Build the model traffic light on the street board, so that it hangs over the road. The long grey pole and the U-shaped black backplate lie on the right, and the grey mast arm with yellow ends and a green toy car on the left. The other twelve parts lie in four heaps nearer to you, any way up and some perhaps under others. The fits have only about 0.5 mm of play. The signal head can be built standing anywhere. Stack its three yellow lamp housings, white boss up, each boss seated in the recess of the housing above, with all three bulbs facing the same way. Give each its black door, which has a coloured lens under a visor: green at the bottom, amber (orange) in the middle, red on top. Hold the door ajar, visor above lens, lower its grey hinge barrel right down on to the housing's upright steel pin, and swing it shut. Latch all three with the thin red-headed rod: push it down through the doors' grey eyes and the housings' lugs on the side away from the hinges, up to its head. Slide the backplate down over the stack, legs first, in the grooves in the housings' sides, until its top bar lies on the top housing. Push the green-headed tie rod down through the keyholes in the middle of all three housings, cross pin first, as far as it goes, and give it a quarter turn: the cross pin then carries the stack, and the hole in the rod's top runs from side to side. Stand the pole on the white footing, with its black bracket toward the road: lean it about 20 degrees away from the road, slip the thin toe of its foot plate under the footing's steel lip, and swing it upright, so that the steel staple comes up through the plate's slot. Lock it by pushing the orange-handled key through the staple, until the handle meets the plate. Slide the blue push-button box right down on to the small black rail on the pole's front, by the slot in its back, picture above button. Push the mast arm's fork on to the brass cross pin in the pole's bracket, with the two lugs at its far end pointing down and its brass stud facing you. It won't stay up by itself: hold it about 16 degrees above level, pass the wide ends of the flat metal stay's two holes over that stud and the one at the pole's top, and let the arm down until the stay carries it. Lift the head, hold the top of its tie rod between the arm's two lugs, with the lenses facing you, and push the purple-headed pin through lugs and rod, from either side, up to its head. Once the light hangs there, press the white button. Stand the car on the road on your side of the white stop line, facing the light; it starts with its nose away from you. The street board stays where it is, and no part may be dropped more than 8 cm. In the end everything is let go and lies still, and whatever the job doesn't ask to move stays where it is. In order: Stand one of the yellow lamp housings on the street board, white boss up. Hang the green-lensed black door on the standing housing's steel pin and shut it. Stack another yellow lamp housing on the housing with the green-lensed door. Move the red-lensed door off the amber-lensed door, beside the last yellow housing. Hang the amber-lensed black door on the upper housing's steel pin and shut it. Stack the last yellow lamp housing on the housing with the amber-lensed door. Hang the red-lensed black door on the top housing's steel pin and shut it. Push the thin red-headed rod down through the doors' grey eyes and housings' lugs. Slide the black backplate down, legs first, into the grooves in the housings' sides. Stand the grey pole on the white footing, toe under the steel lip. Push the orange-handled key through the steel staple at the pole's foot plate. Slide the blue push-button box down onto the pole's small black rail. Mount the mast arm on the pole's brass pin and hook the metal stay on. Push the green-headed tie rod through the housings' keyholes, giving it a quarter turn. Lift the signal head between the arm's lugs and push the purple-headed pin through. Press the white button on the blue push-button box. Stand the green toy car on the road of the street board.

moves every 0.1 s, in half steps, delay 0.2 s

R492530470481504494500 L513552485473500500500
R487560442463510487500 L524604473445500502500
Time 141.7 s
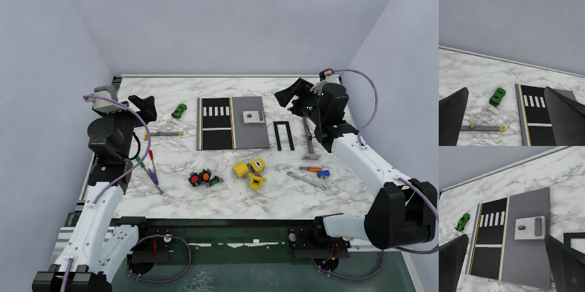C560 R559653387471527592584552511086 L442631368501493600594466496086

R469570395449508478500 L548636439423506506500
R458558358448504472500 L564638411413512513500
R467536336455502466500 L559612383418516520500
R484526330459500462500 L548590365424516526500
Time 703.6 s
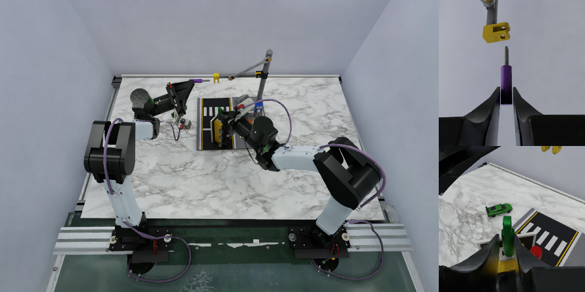C560 R502665378434495575575501567014 L481650399593489535502597523013

R499504498501474497490
R498504496501474497490
R496504495501472497490
R491504495501470497490
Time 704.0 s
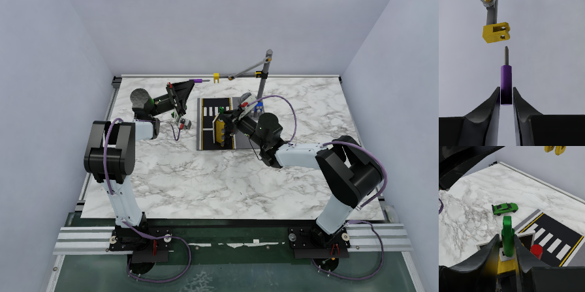C560 R504665378426495567567501574014 L481650399593489535502597523013

R488504495499468498490
R487504495499468498490
R485504496499468498490
R483504497501466497490
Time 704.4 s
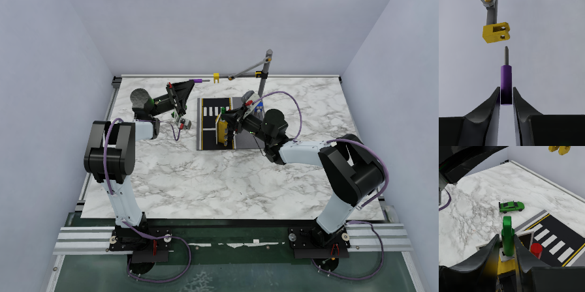C560 R505665377419496559559501581014 L481650399593489535502597523013

R485504496502466499490
R485504496500464500490
R485504496500464500490
R487506495502464499490
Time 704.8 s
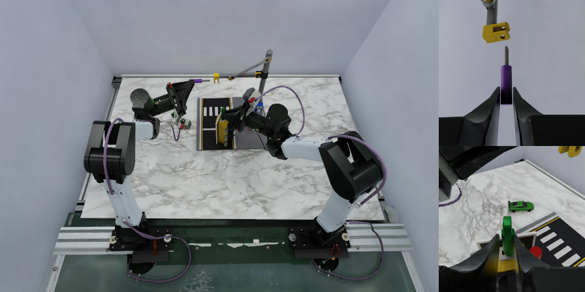C560 R505665377412496548548501588014 L481650399593489535502597523013

R487506495502464499490
R487506495502464499490
R487504495501464497490
R488504495499464498490
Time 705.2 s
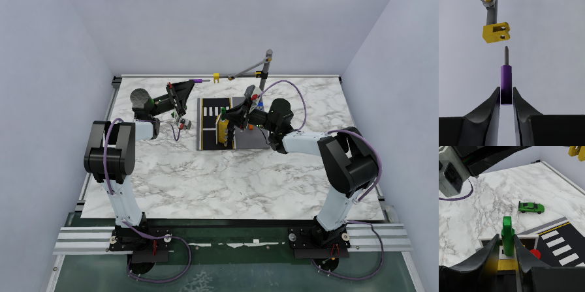C560 R506665377406496535535501594014 L481650399593489535502597523013

R489504496500464500490
R490504498502464499490
R491504500502468499490
R492504502502472499490
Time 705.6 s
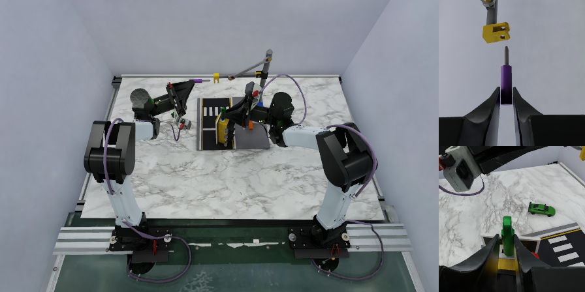C560 R506665377402496521521501598014 L481650399593489535502597523013

R492504506503480501490
R493502512503486501490
R493502512503490501490
R493502512503494501490
